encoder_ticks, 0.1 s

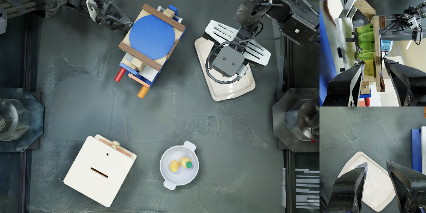R joints -41 -3 12 30 87 -101, 125 -156 209, -44 24 -87, 52 85 -3, 30. L joints 63 36 15 -94 88 50, 266 80 131, -42 -91 3, 1 3 100, 30. Camera -7 -7 856, 6 0 -100, 0 -100 0
1583,2014,2183,2390,3039,901,30,2760,2453,2218,979,3052,2617,30

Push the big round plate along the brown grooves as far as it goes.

1583,2014,2183,2390,3039,901,29,2826,2453,2221,1026,3091,2618,45
